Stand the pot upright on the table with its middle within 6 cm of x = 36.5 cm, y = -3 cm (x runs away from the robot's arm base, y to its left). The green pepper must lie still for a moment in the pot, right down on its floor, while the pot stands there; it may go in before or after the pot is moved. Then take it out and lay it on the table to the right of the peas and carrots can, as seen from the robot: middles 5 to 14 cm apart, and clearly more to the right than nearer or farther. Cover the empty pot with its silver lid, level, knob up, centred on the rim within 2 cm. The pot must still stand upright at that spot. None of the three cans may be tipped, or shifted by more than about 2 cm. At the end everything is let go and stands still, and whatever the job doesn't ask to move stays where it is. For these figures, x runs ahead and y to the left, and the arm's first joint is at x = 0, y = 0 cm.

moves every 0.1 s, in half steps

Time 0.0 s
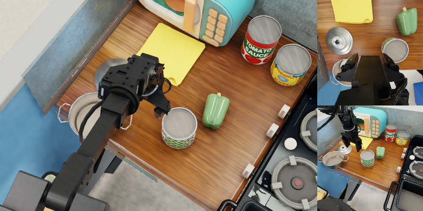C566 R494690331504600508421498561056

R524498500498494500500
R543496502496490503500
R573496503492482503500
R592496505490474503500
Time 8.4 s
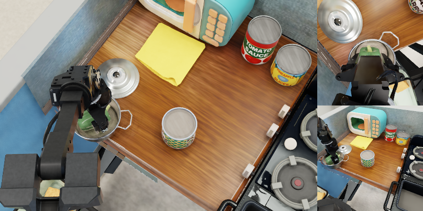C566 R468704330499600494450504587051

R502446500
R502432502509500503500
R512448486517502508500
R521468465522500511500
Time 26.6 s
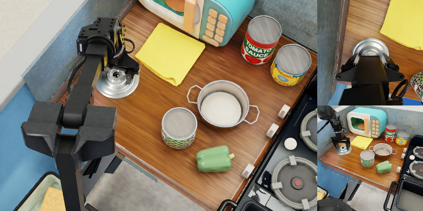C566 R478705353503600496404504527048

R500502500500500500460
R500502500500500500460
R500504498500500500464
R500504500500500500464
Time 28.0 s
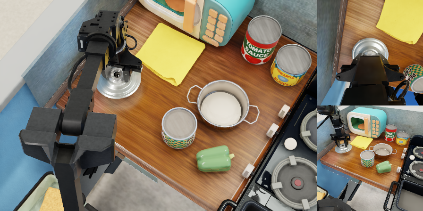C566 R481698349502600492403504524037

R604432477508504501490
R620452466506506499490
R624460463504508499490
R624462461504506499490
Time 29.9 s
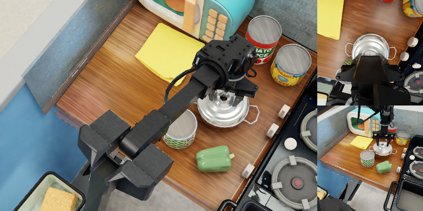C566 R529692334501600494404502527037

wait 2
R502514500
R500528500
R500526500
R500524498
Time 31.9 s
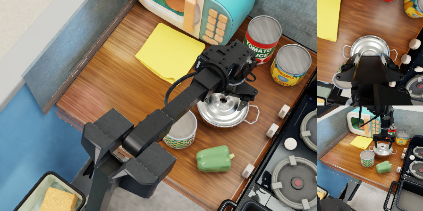C566 R529696334501600494404502527055

R494438499
R488424500
R478424499505498495500
R467434497505498495500
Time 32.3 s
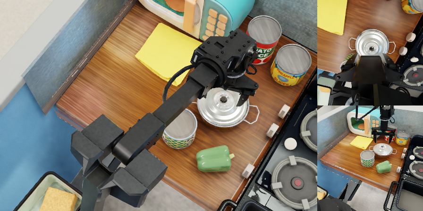C566 R527685332500600494404502527055

R465452497
R471462498
R483480496
R490488499
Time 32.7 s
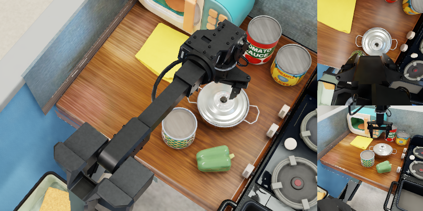C566 R523680332502600496404503526055

R494492499
R494492499
R496492499
R494492499
R496494499
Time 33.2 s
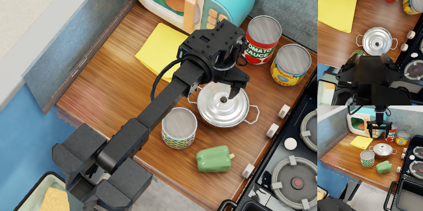C566 R523679332502600496404503526055

R498496500
hold
hold
hold
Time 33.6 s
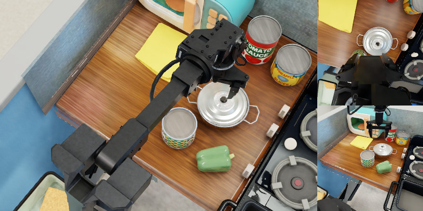C566 R522679332502600496404503526055

hold
hold
hold
hold
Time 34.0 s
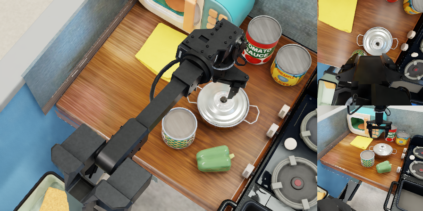C566 R522679332502600496404503526055

hold
hold
hold
hold
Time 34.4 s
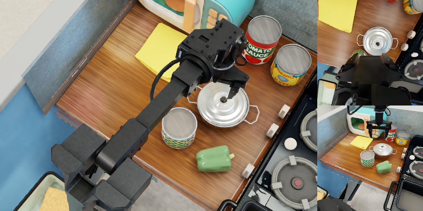C566 R522679332502600496404503526055

done
